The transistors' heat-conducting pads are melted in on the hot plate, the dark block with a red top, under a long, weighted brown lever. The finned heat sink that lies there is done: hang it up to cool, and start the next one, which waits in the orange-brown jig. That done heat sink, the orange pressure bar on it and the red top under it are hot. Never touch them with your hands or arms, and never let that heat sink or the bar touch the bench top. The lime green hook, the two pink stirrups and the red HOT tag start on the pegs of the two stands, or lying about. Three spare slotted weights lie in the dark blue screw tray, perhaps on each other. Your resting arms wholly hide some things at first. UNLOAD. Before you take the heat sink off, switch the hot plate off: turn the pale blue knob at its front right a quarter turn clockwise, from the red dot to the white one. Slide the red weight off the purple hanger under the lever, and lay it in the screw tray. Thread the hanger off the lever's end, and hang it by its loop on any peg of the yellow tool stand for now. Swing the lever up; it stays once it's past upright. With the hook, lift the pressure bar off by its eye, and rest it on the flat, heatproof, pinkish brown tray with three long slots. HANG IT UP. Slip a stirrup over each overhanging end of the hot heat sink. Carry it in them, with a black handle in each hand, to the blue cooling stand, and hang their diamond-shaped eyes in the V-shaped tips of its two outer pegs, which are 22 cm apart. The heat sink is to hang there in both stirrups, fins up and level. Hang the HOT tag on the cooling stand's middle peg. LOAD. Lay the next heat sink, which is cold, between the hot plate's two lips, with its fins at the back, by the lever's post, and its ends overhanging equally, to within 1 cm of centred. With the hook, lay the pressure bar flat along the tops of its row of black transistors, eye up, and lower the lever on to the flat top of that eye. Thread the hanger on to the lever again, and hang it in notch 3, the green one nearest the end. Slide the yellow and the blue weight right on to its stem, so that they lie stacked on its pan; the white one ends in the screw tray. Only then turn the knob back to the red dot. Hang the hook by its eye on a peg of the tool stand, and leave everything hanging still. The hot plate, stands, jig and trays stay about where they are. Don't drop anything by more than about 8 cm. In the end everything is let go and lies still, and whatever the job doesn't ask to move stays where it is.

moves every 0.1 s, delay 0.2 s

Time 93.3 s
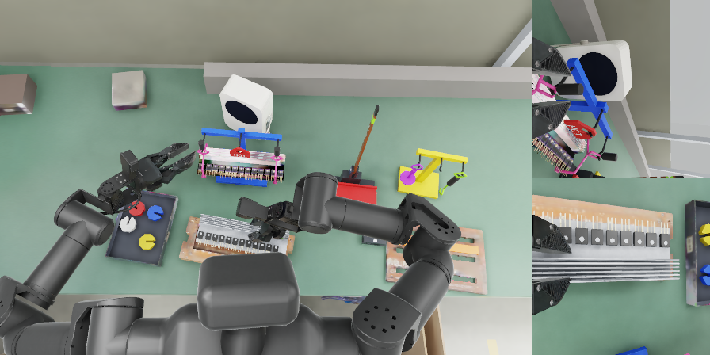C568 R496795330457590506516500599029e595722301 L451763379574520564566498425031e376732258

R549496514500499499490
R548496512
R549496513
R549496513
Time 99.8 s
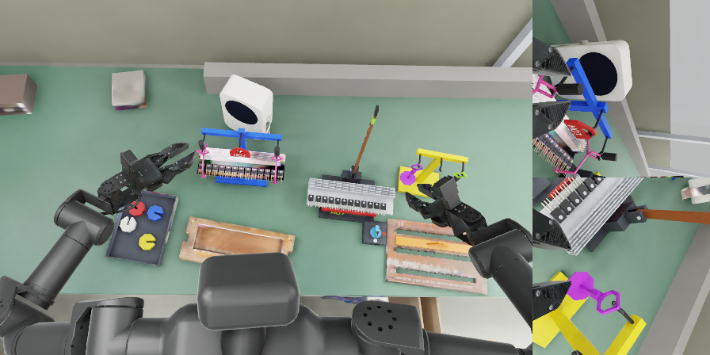C568 R617782357476568569589486544037e626685246 L451763379574520564566498425031e376732258

R538498497509527508500e500497499
R537498498508527508500e500500503
R531499500507523506500
R523500502506518505500
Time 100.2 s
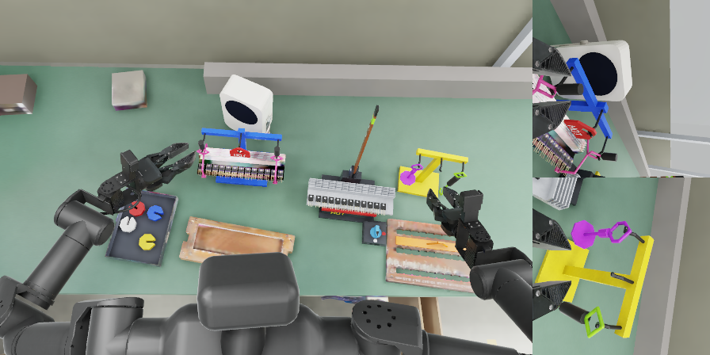C568 R632779357498557582599492508037e626684243 L451763379574520564566498425031e376732258

R515501503504512504500
R510500504503508503500
R505500502502504501500
hold
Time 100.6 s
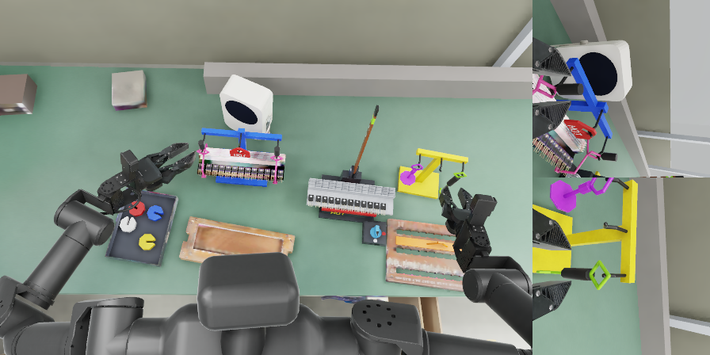C568 R642779358516550585598500482037e626685244 L451763379574520564566498425031e376732258

hold
hold
hold
hold
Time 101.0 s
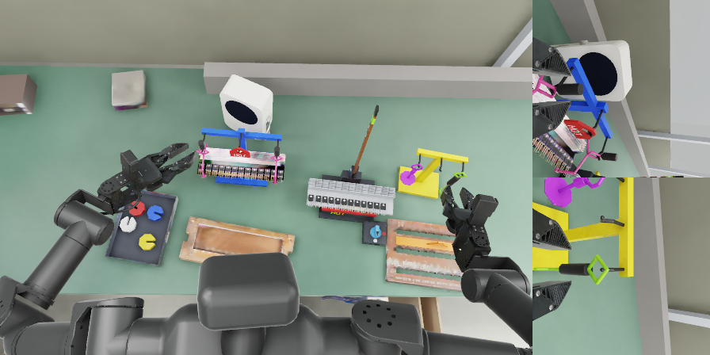C568 R643779358516550585598500481037e626686245 L451763379574520564566498425031e376732258

hold
R502505509501501500500
R503510517502502500500
R502512520
R503511518501501500500
R503509516
R502508516
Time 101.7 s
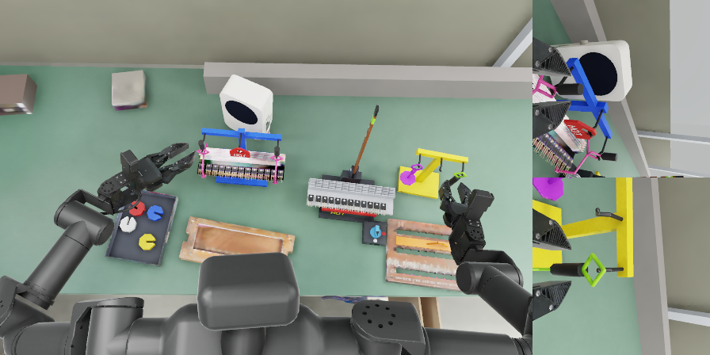C568 R644783365518548586598500479037e626691251 L451763379574520564566498425031e376732258

R502504510501500500463
R499500504501499500463
R499499501500499500474
R500500500500500500485
